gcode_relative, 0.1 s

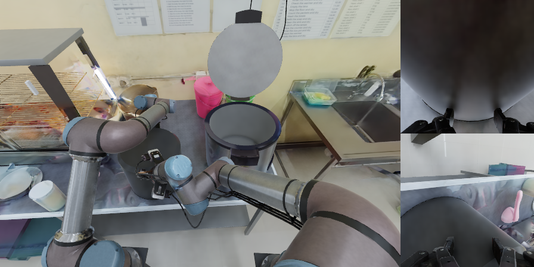R 304 233 217, 30 55 -78, -11 83 54, 59. L 602 296 62, -66 -11 -75, -19 98 2, 61. Camera -85 -9 916, 69 3 -72, 4 -100 0

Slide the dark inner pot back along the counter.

T1 G91 G1 X0.0 Y0.0 Z0.9 A0.0 B0.0 C0.0 S59.8
T2 G91 G1 X-0.4 Y-0.1 Z0.1 A0.0 B0.0 C0.0 S60.3
